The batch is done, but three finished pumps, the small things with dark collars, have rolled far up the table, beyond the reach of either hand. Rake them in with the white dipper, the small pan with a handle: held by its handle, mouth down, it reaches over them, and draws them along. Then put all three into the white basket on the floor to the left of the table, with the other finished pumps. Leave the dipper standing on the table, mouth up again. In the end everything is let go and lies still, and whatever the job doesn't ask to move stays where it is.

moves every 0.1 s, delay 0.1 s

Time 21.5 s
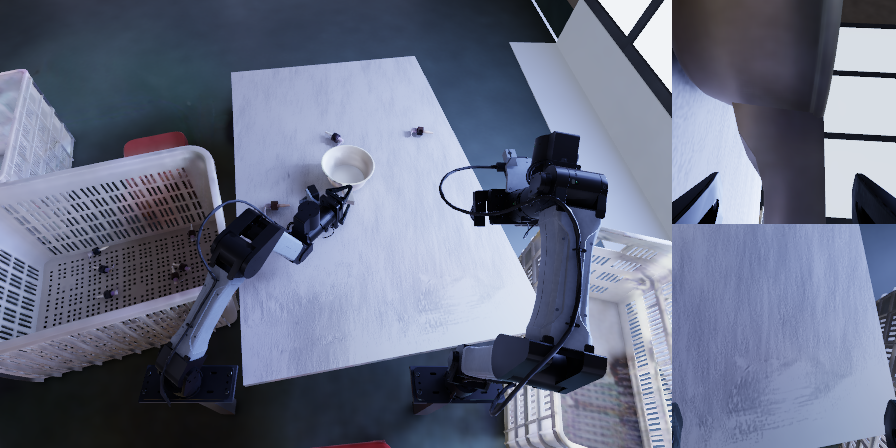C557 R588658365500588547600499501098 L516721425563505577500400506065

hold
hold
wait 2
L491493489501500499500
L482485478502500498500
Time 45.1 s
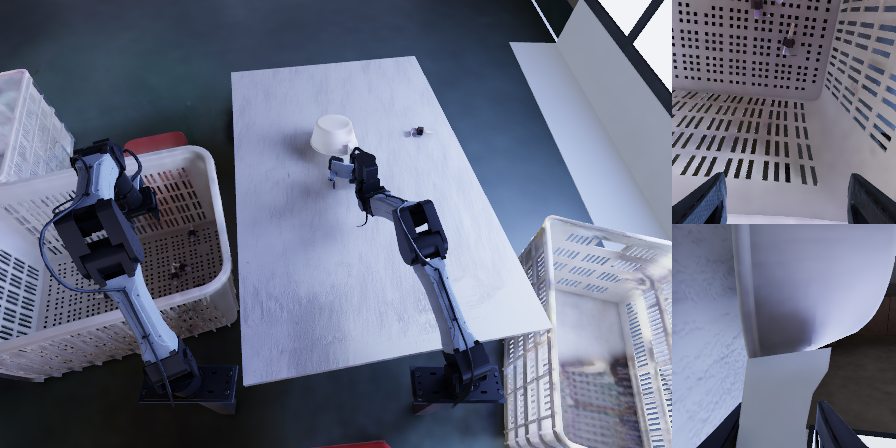C557 R521722469487522597507403523033 L377713391499600502591500541061

R470496449495500507490
R467496442496500504490
R465497438497500502490
R465497436497500501490
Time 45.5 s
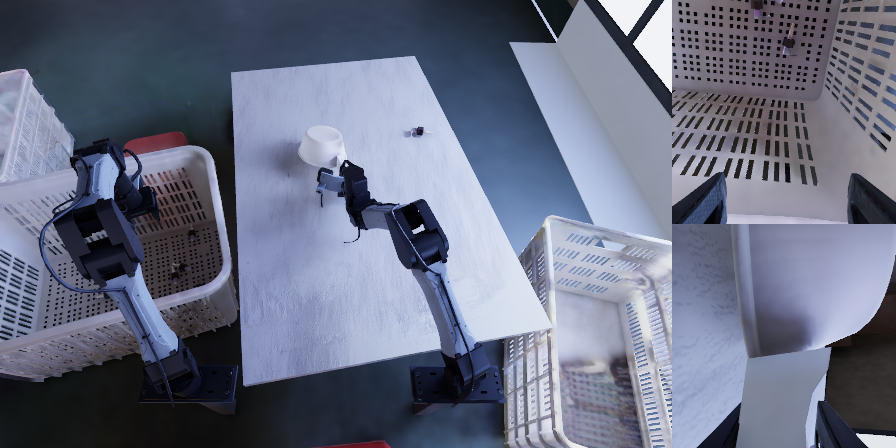C557 R511722453485524596514405527033 L377713391499600502591500541061

R466498436497500501490
R469498436497500501490
R471498437497501500490
R472498437497501500490
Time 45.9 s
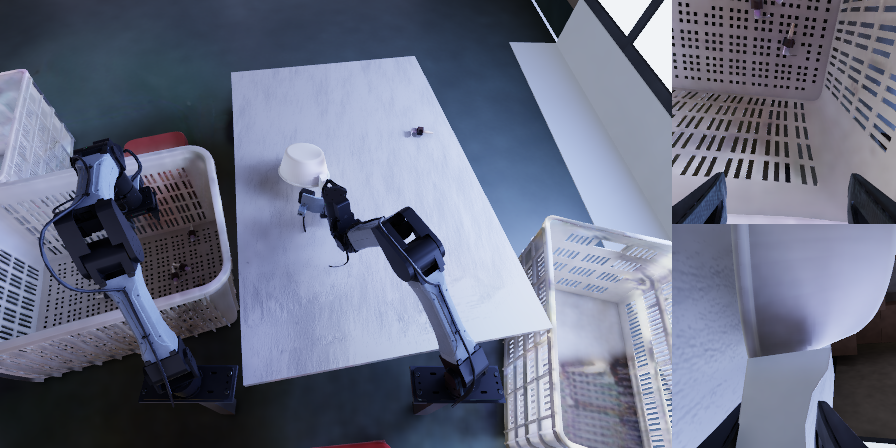C557 R498722432481526595515405529033 L377713391499600502591500541061

R473499436496502500490
R473499436496502500490
R475499436496502500490
R477498440496502499490
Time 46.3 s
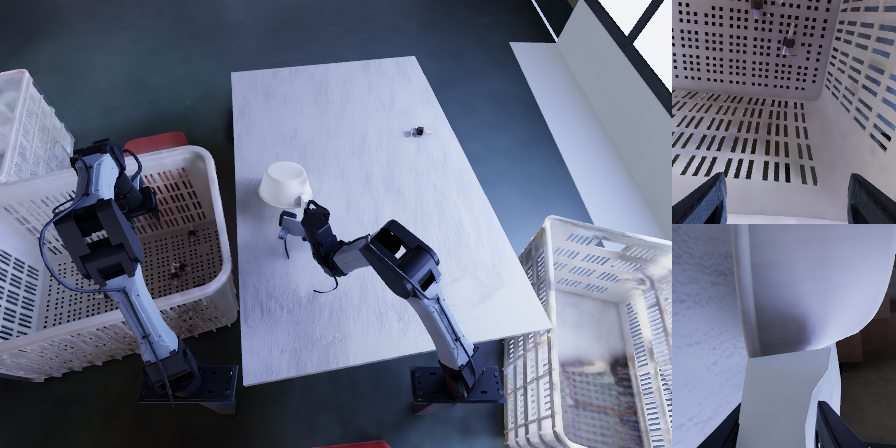C557 R485721412477527594515406531033 L377713391499600502591500541061

R481498443496502498490
R487496453496503498490
R493494461496503497490
R498493470497504497490
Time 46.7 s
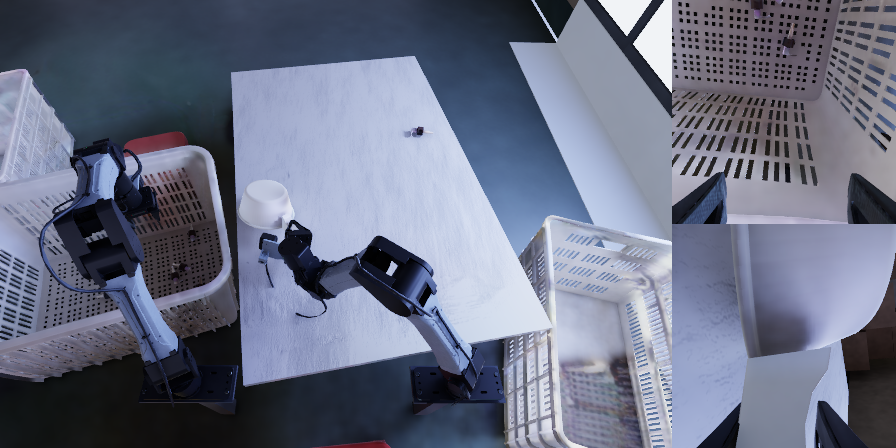C557 R473720393473529592516407534033 L377713391499600502591500541061

R500492475498503497490
R505495483498503497490
R508497490499503496490
R511498495499503496490
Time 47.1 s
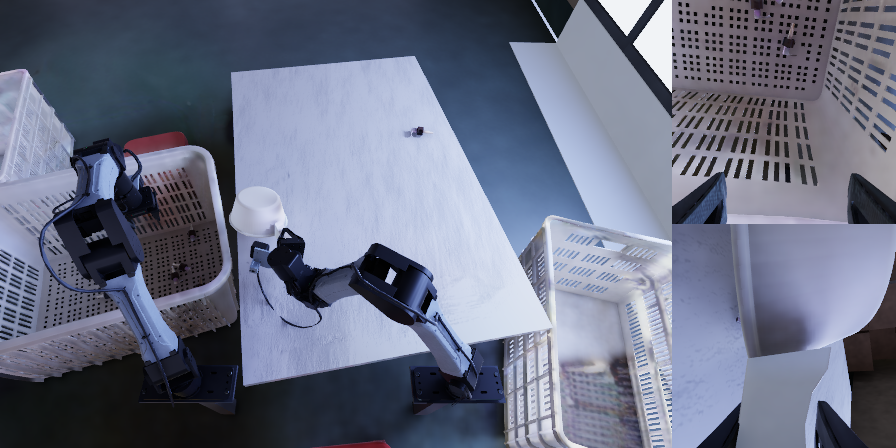C557 R470718388473530592517408535033 L377713391499600502591500541061

R511498496499503496490
R510498496499503496490
R510498496499502496490
R508498496499502497490
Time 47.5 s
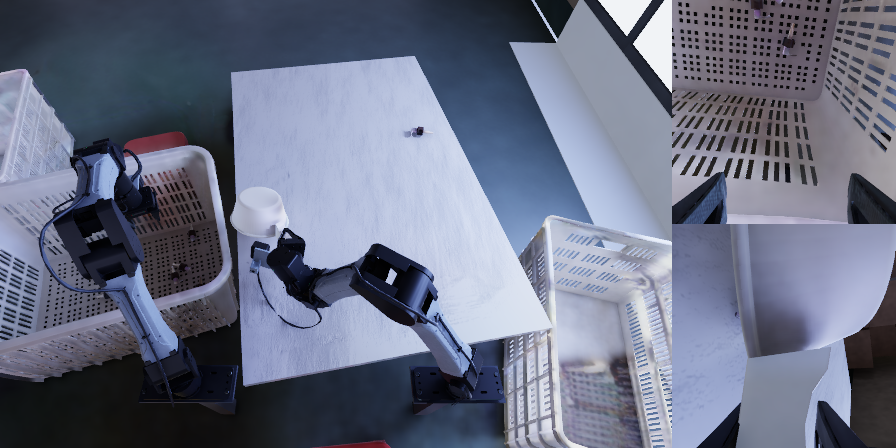C557 R471718388475530592517408535033 L377713391499600502591500541061

R505499497
R502502498
R501503498
R501502499
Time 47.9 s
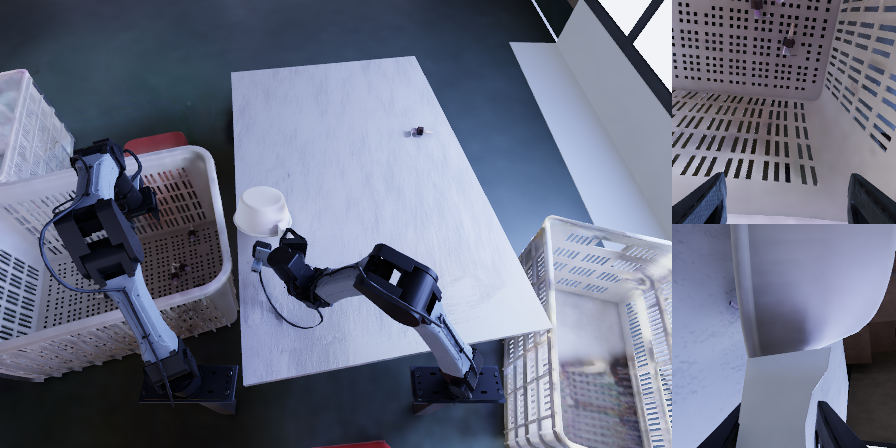C557 R473717387477531592515408535033 L377713391499600502591500541061

hold
hold
hold
hold
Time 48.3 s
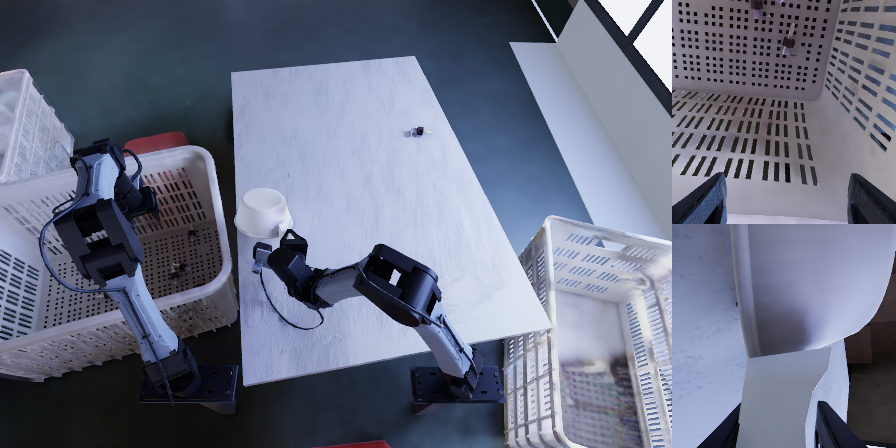C557 R473718387477532592514408535033 L377713391499600502591500541061

R500486502501499496490
R502473503502498491490
R502450507504497489490
R502433511506497488490
R510437520508498490490
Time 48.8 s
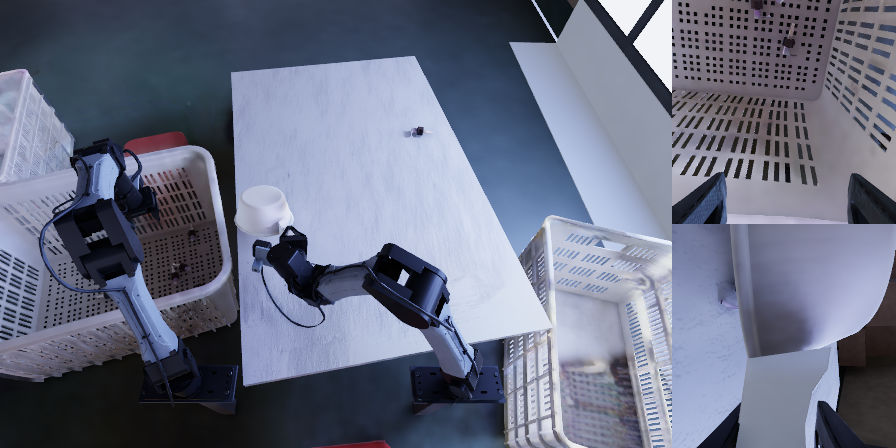C557 R474710386478532592508406534033 L377713391499600502591500541061

R520450528509499492490
R544475541509502491490
R558493549510503490490
R567502552510504490490
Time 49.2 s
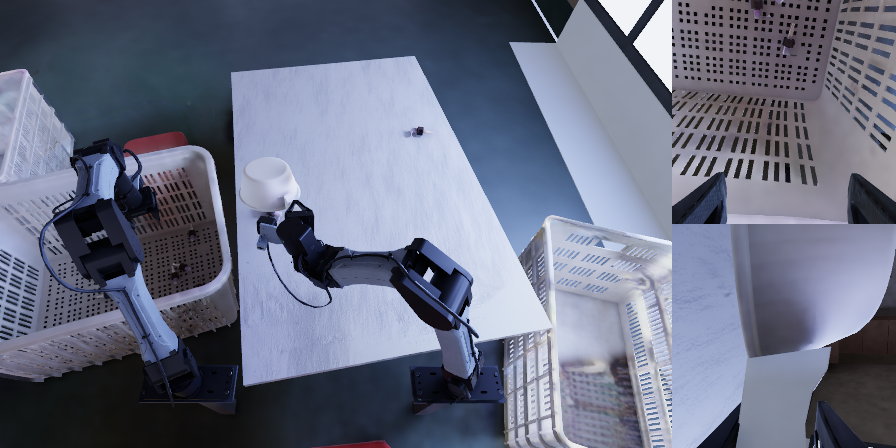C557 R486694397483524595502403525033 L377713391499600502591500541061

R566498553511503491490
R561491552512502496490
R559489552513501499490
R558493552512501500490
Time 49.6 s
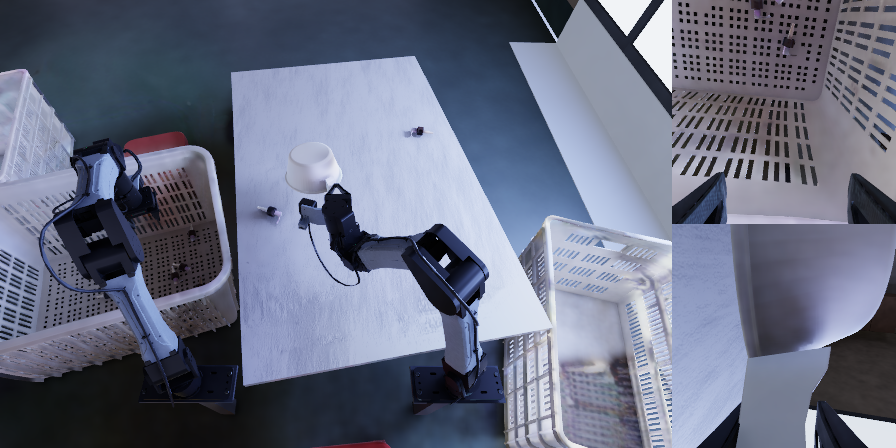C557 R508696413494520598497402520033 L377713391499600502591500541061

R559500553510501500490
R559509553508501499490
R558513554506501498490
R557507557506501499490
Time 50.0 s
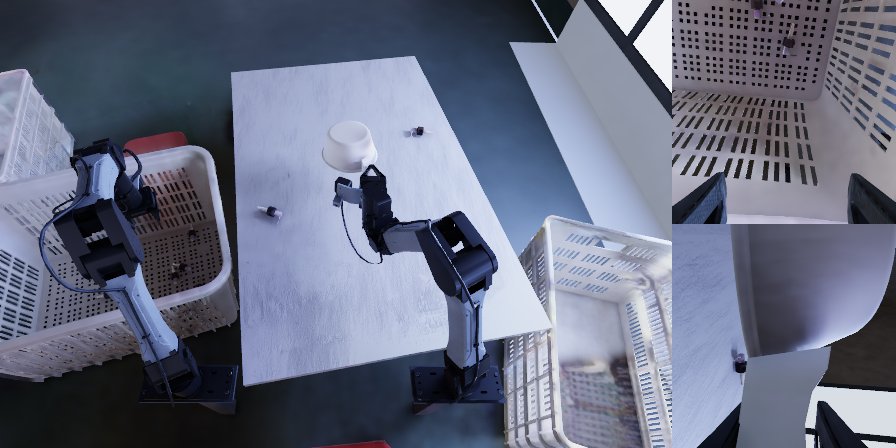C557 R533697429503513599499401513033 L377713391499600502591500541061

R557500559507501499490
R557496559507501500490
R558499558506501499490
R555503554504500499490
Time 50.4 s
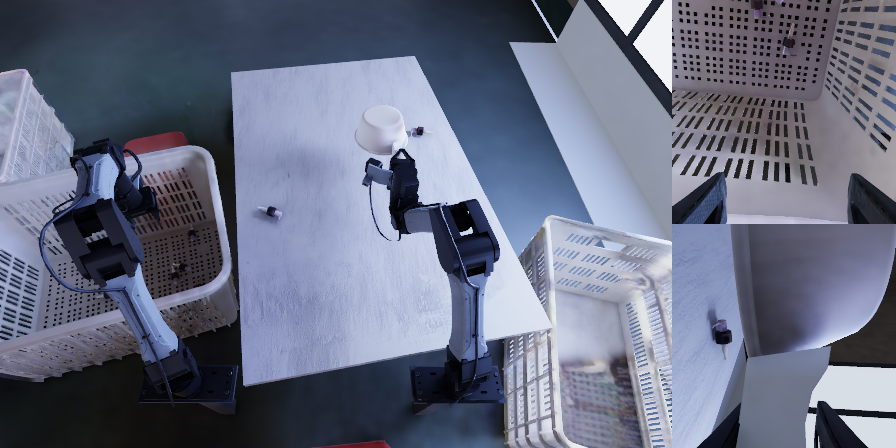C557 R558696449513507599502400507033 L377713391499600502591500541061

R552508551502500498490
R538512540501499498490
R526514530500498497490
R510515518498496497490
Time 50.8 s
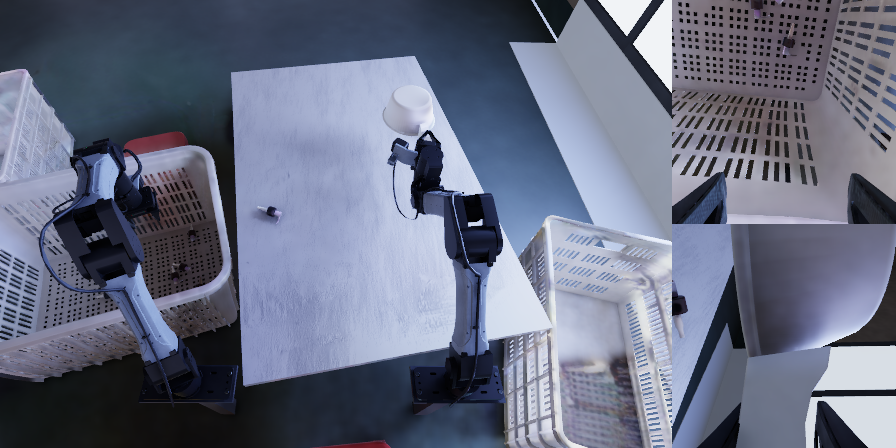C557 R575694462519502598503400502033 L377713391499600502591500541061

R499514511498495497490
R494513508498495498490
R494511507499496498490
R495511507499496498490
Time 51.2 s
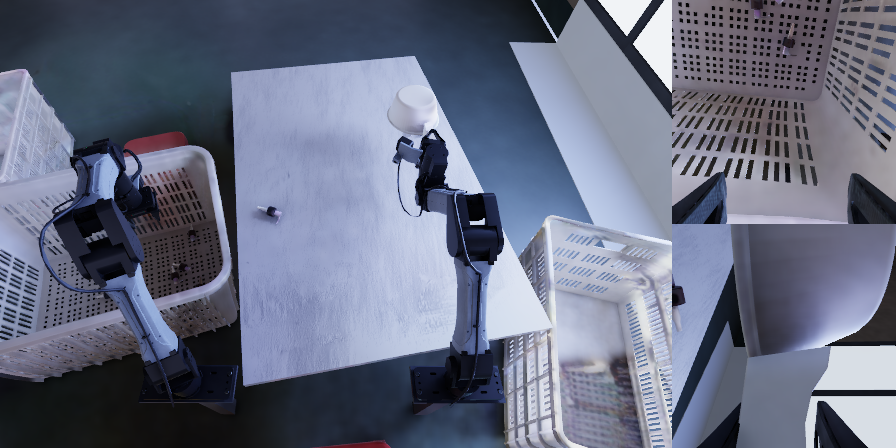C557 R577695463518503598502400503033 L377713391499600502591500541061

R495510507500496498490
R496510506500497498490
R498507503
hold
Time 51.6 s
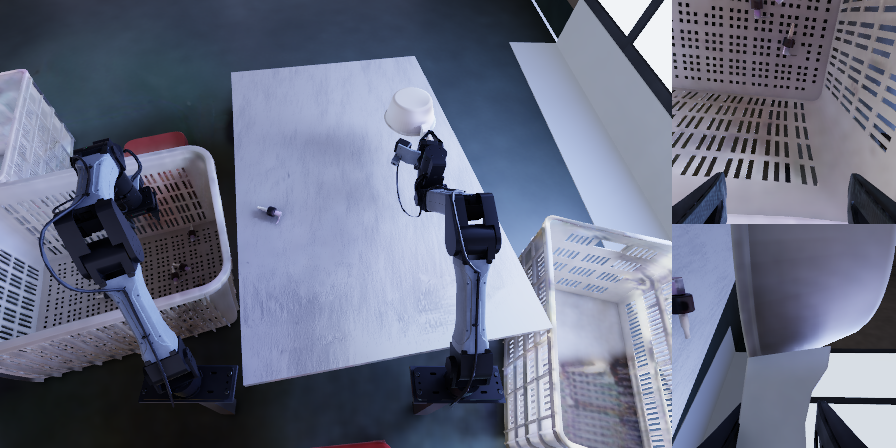C557 R576699465516505599501400505033 L377713391499600502591500541061

R501495501
R501493501
R501493500
R500496500
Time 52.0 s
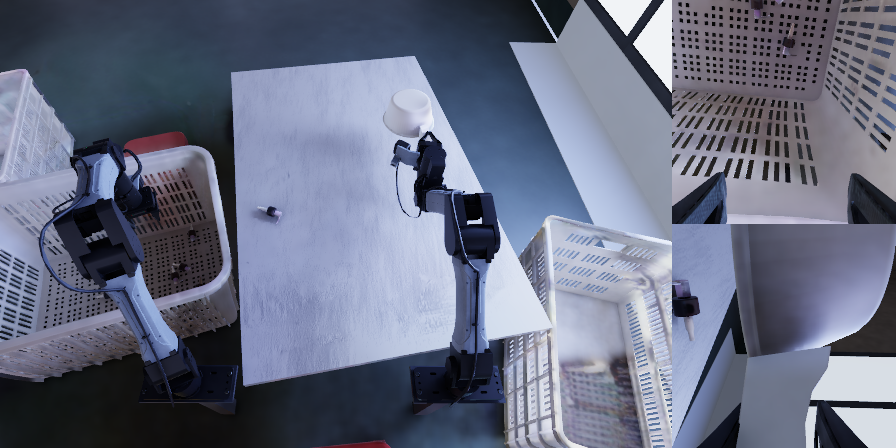C557 R575699465515504599500400504033 L377713391499600502591500541061

hold
hold
hold
hold
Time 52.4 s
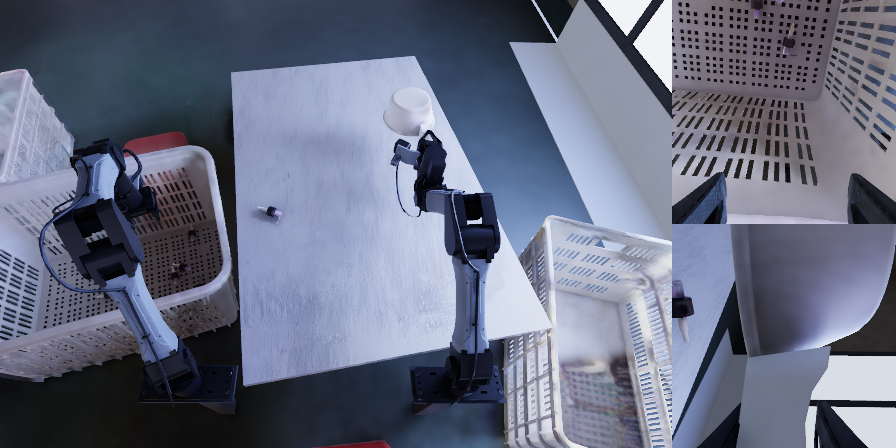C557 R575698465515503599500400503033 L377713391499600502591500541061

hold
R512507509495502500490
R522514518491504500490
R536520531488506500490
R548530537484508500490
R542544530482507501490
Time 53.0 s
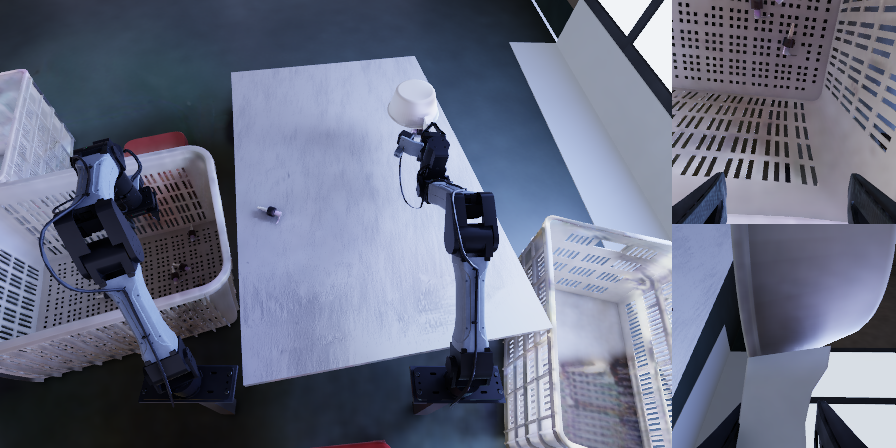C557 R580695473518503598500400503033 L377713391499600502591500541061

R530553519481505501490
R512562507482502501490
R502562502486501501490
R496557499490500502490
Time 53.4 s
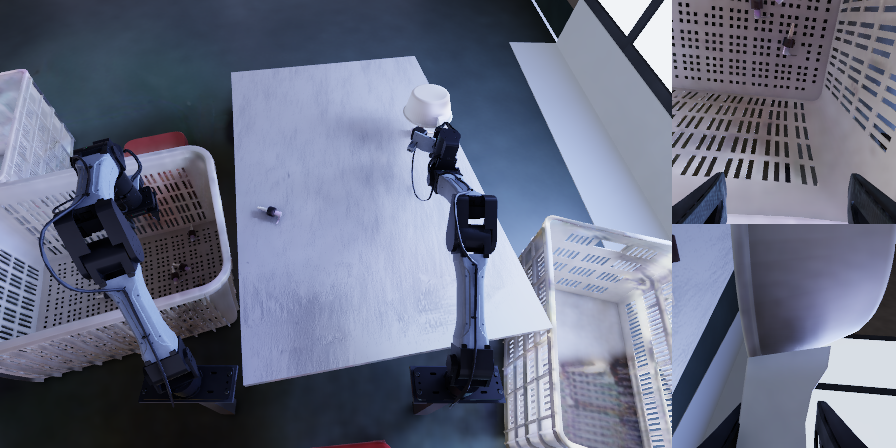C557 R592705480524513596501401514033 L377713391499600502591500541061

R495549497493500503490
R488532488497499508490
R482518478499499513490
R476509469500498514490
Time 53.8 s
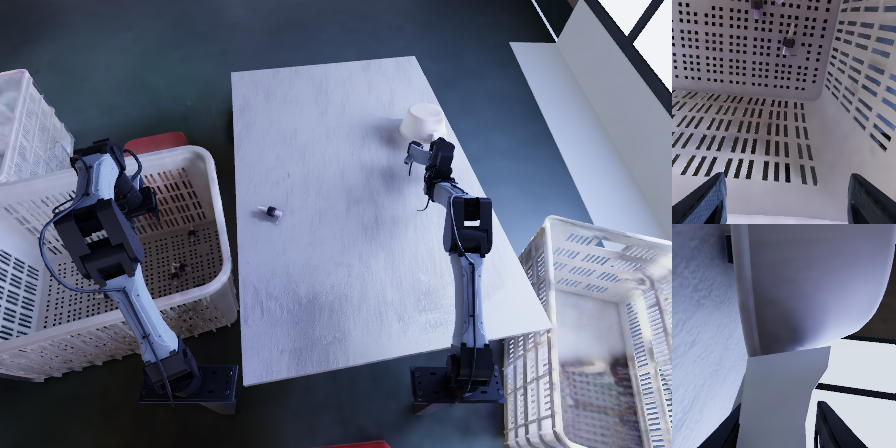C557 R591720478524520595503402520033 L377713391499600502591500541061

R471497466500497513490
R463495460499495510490
R459494455500494508490
R454495448500494507490
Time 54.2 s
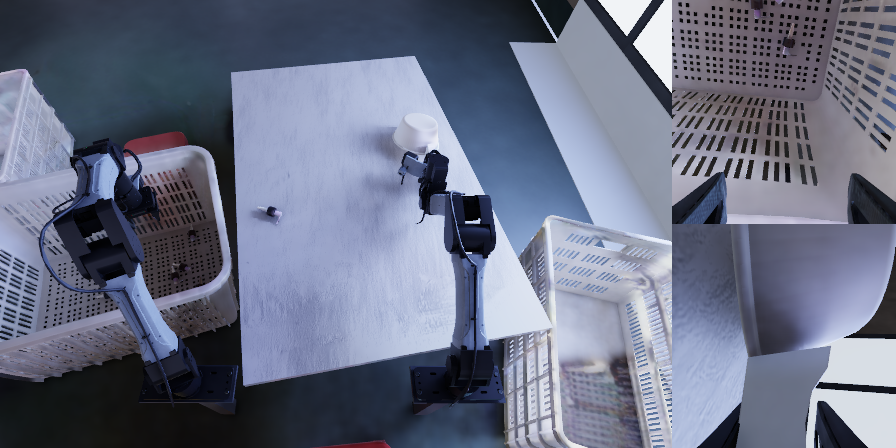C557 R584722467520522595513403520033 L377713391499600502591500541061

R452495445499493506490
R452496443499494505490
R454495442499494505490
R456496441499495505490
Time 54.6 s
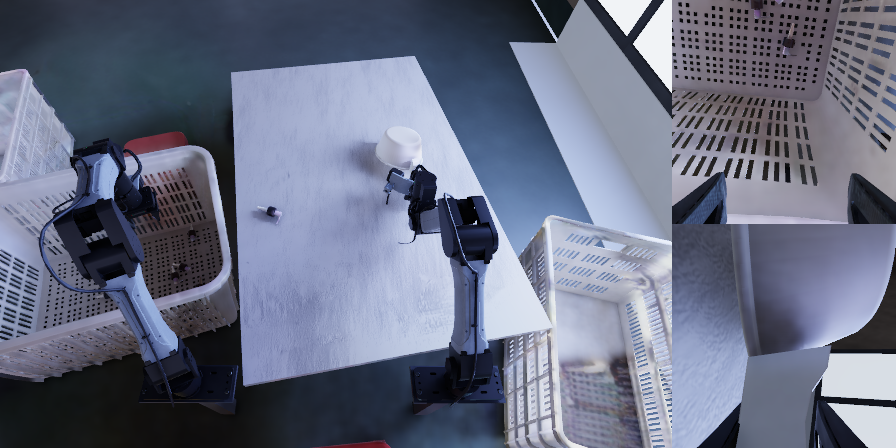C557 R569722449511524596515404522033 L377713391499600502591500541061

R458497441499495505490
R459497441499496505490
R460497440498497505490
R461498440498497505490
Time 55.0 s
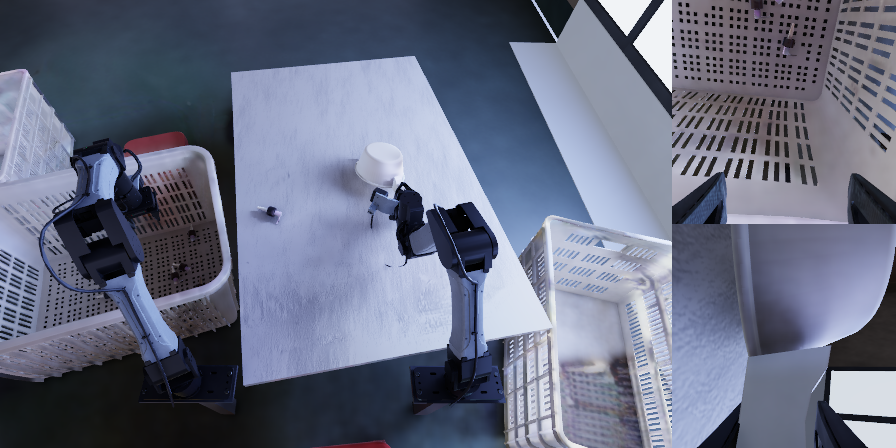C557 R554722431503525597517404524032 L377713391499600502591500541061

R462498440498497505490
R463499440497498505490
R464499440497498505490
R465500440497499505490
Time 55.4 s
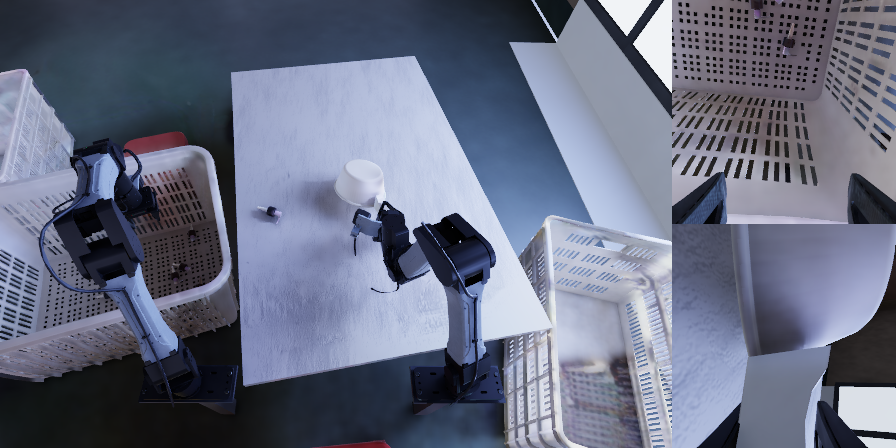C557 R539721412494527596518406528032 L377713391499600502591500541061

R467500441497499505490
R469500441496500505490
R470501441496500504490
R472500444496500504490
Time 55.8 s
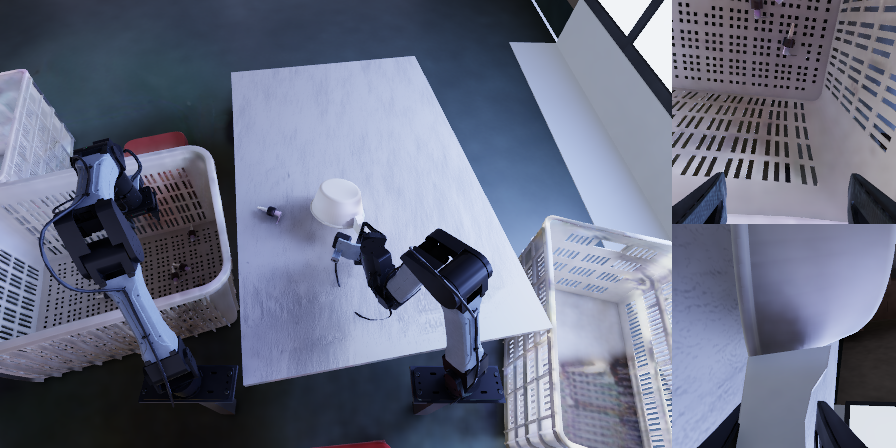C557 R523720393485528595519407531032 L377713391499600502591500541061

R476502447495501503490
R485502456495502501490
R491501463495503500490
R497501471496503499490
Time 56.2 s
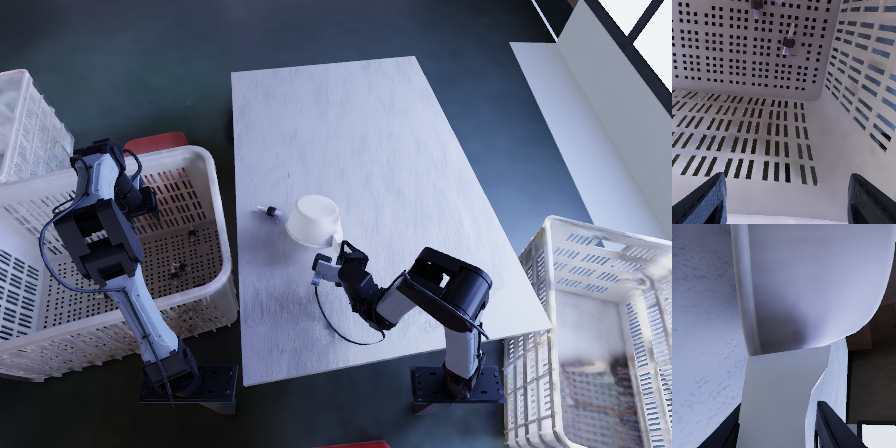C557 R509718377477529593522408534032 L377713391499600502591500541061

R499500475496503499490
R504502484497503498490
R508503491498504498490
R511504496498504498490
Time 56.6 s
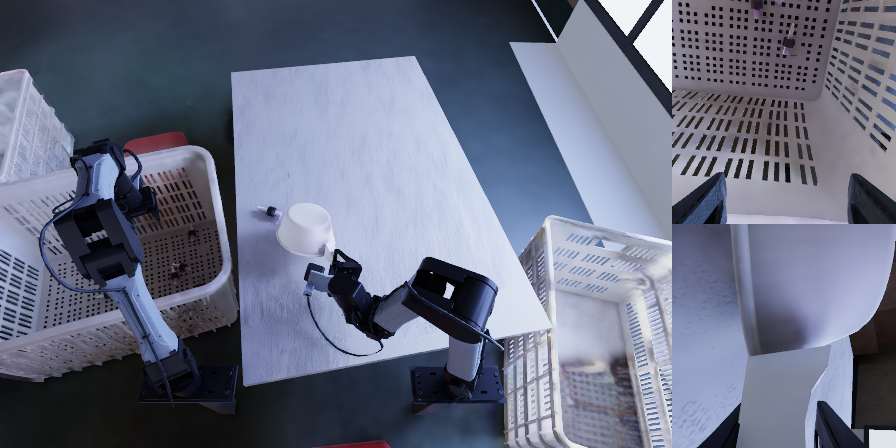C557 R505717371476530592523409536032 L377713391499600502591500541061

R511503497498504498490
R510503497498503498490
R510502497499503498490
R509502497499502498490
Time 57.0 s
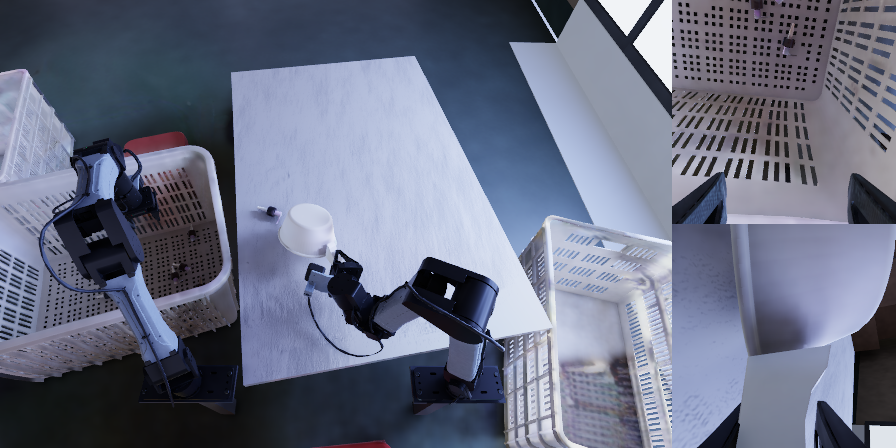C557 R506717371477531592523410536032 L377713391499600502591500541061

R507503497
R505504497
R503503498
R501501499
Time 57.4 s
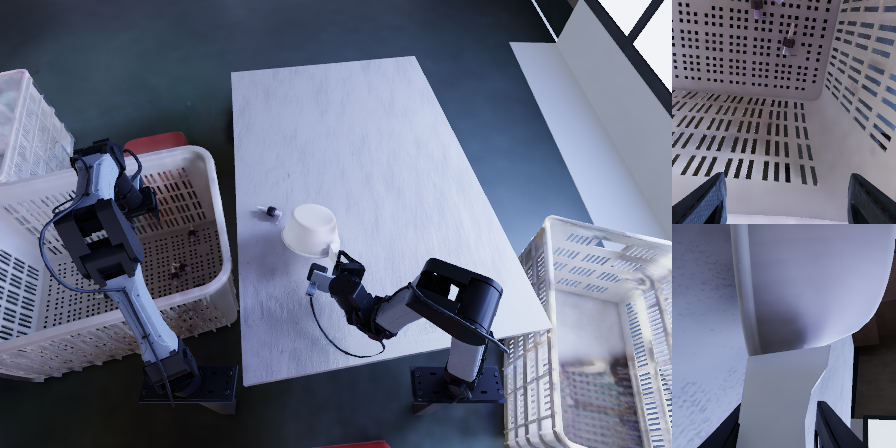C557 R508717370479532592522409536032 L377713391499600502591500541061

hold
hold
hold
R501488501501499494490
R503477502501498488490
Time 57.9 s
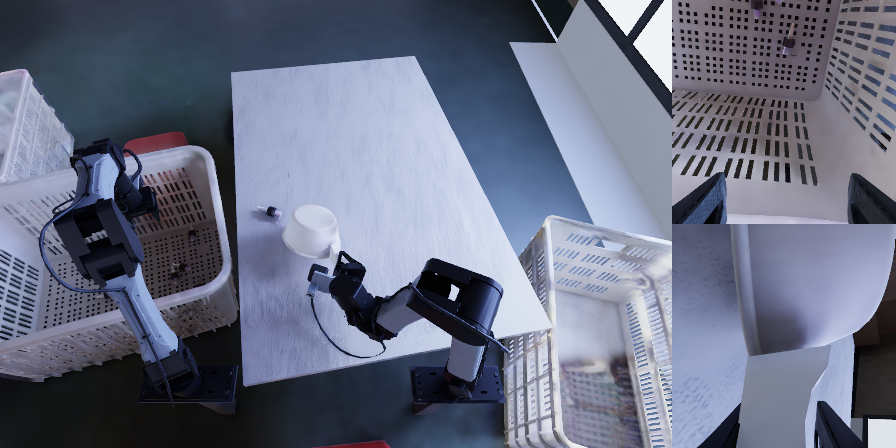C557 R509717370480533592521409537032 L377713391499600502591500541061

R503457504503498486490
R501443508504498486490
R501449515503501497490
R504463519500504507490
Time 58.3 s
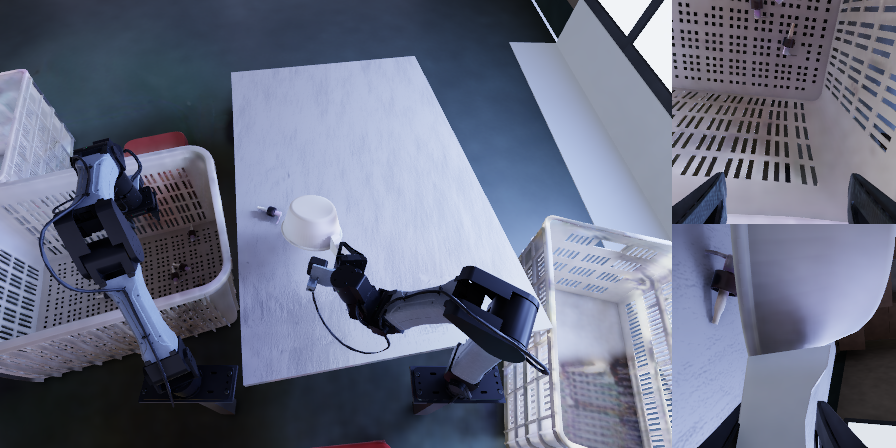C557 R508703371479529593516407533032 L377713391499600502591500541061

R511488529495509525490
R514502536491511540490
R515504542490513555490
R512505545491514564490
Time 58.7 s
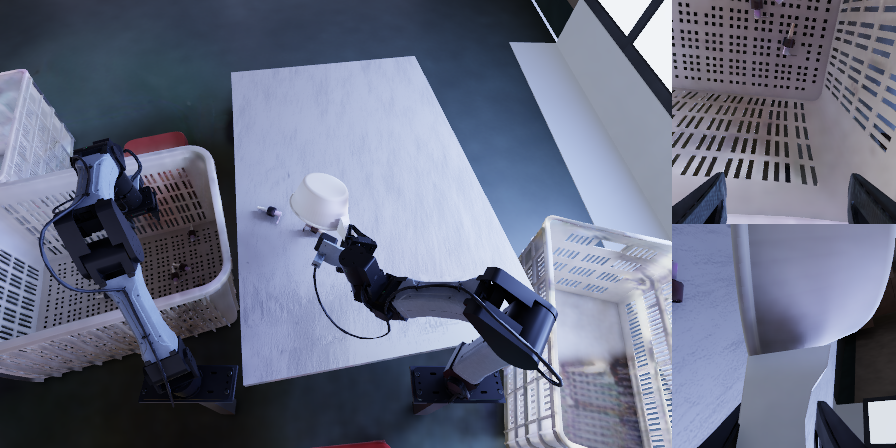C557 R515697379484529595540414533032 L377713391499600502591500541061

R510503547493513569490
R508499549495513571490
R508496551496512573490
R507493552498511574490
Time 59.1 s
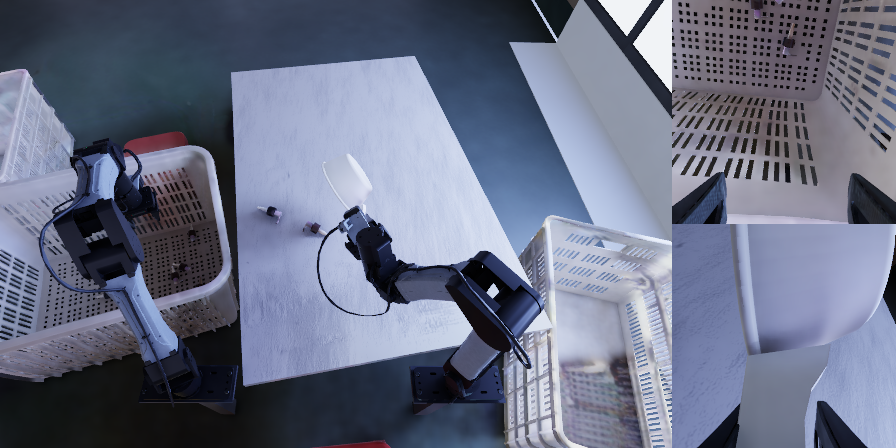C557 R524703394487530595590464524032 L377713391499600502591500541061

R509493552499509574490
R510494552499508573490
R511492552499506573490
R511489553499505573490
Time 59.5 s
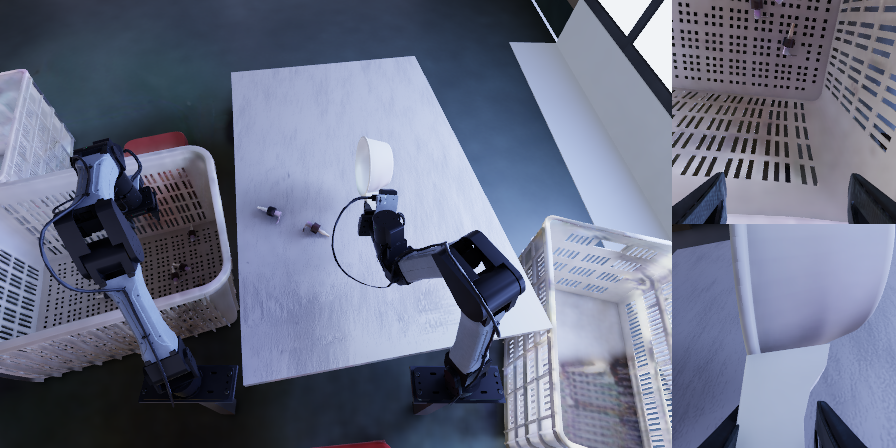C557 R531706408486526595597522508032 L377713391499600502591500541061

R512489553499503573490
R512490553499501572490
R513496551499499569490
R514502550499497566490
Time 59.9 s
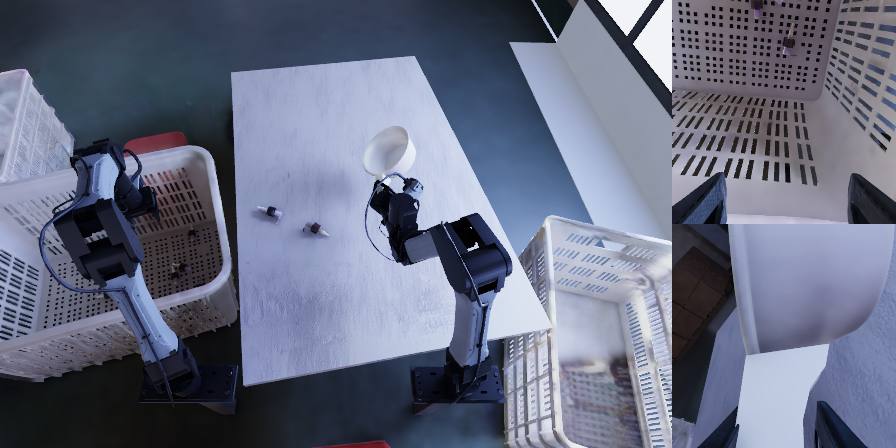C557 R538705424482518597560580496032 L377713391499600502591500541061

R512513542500496555490
R510521536501495545490
R504523523502495530490
R500520515503495518490
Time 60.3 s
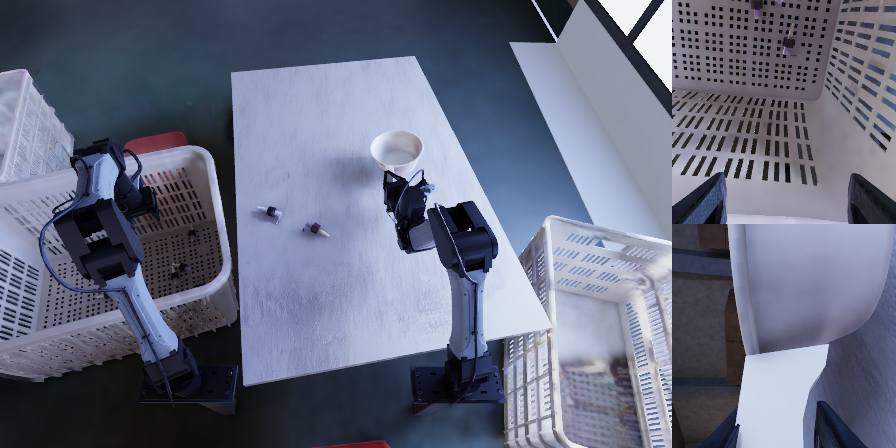C557 R545715438478512597508599489032 L377713391499600502591500541061

R497513508504495509490
R497512506505496504490
R498511504504496501534
R499509503503497500535
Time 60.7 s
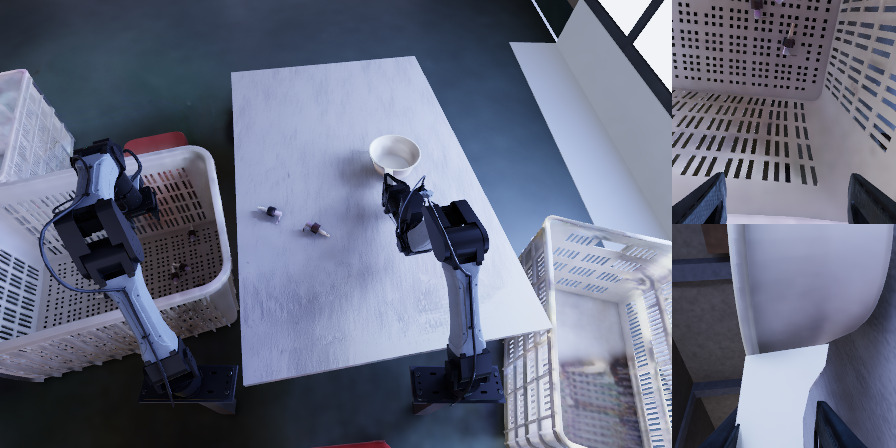C557 R544718439476508597499600491034 L377713391499600502591500541061

R500507503501497499529
R500507503501497498500
R500511502500497498500
R500511502499497498500
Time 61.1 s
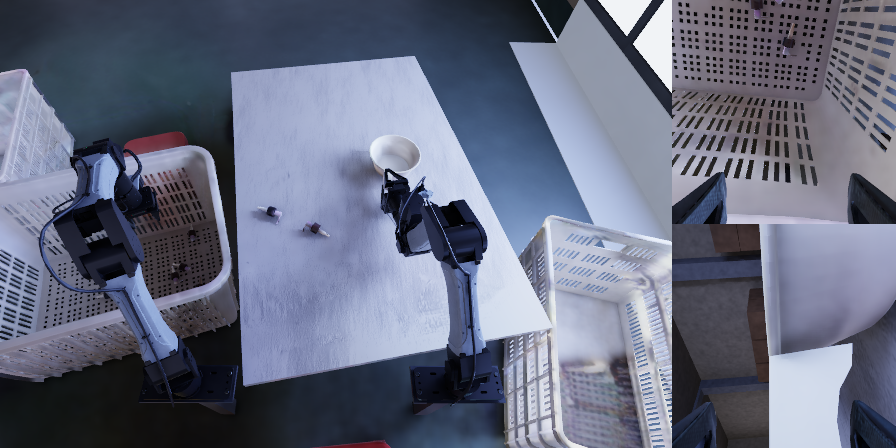C557 R544717440475505597498600494066 L377713391499600502591500541061

R501512501499498498500
R500511500498499498500
R500507500
R499502500
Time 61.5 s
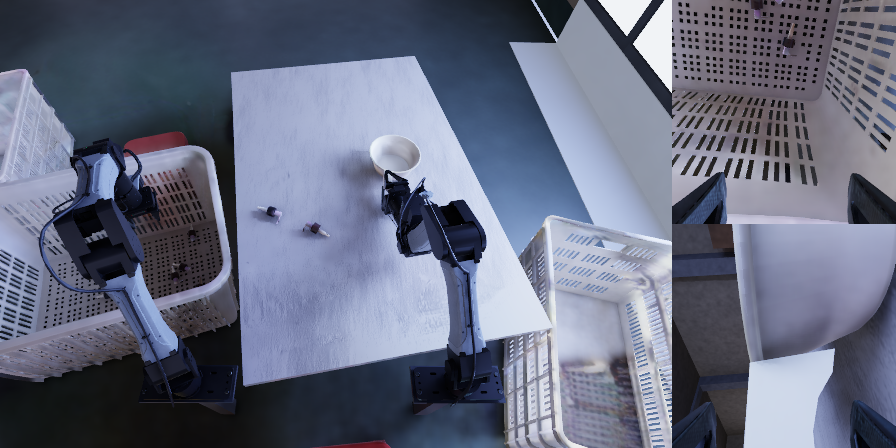C557 R544720440473507596499600493066 L377713391499600502591500541061

hold
hold
hold
R503494488501500500500 L510501504501510500500
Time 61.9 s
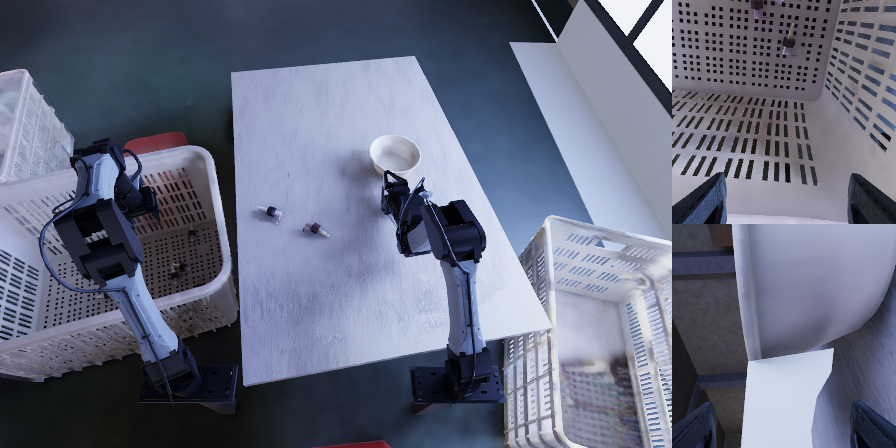C557 R544719440473506596500600493066 L377713391499600502591500541061

R506488477 L520501507501520499500
R511486458 L538502513502536499500
R514477448503500500500 L553502517503548499500
R518473445501500493500 L563502519503556498500
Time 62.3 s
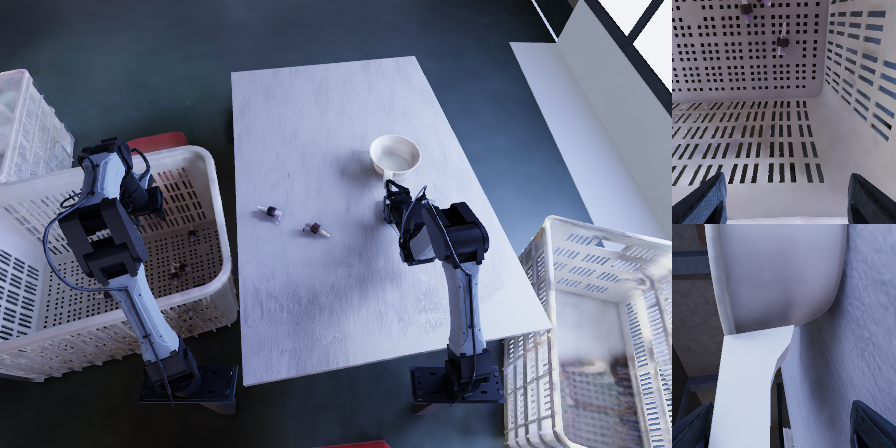C557 R546722429473512596501599488065 L385714394499600502599500516061

R520474446498500487500 L564501520504558498500
R524468448493497473500 L562501520505559498500
R527466448487496462500 L562502520505559497500
R530465447482493455500 L562503520505559497500
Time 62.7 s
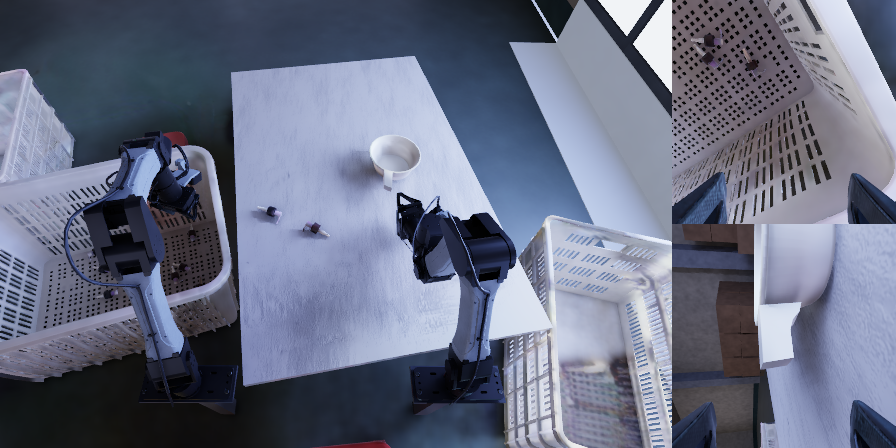C557 R553714414475519595516597485065 L403714399502600503594499466061

R530472443477490452500 L563504522505559497500
R531485439471488451500 L564509522504559497500
R531492437467487452500 L565515519501559497500
R529490441468486457500 L565517515500559497500
